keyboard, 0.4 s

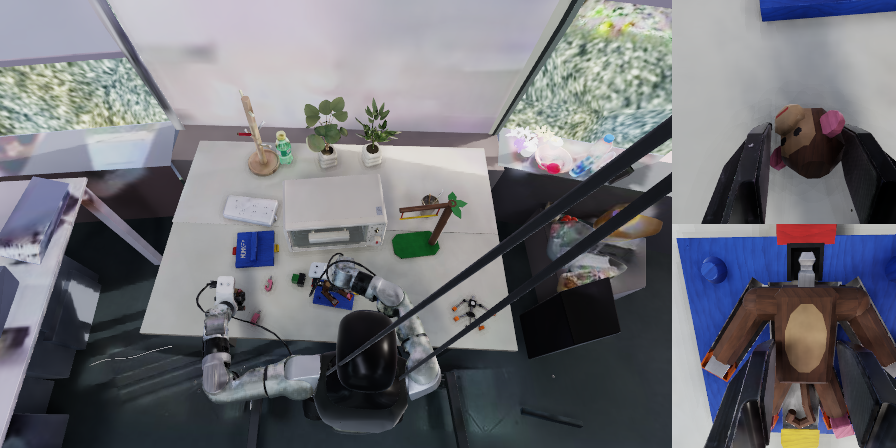R -14 1108 373, -19 98 3, 18 1 98, 32. L -316 1095 341, 2 77 63, 100 -1 -3, 33. Camera 1137, -1 88 47, 100 1 0

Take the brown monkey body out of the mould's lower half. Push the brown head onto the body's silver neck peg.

R> d14 r42 i1 q2 j2 x32 L> d56 r5 s11 i8 e12 j2 x33
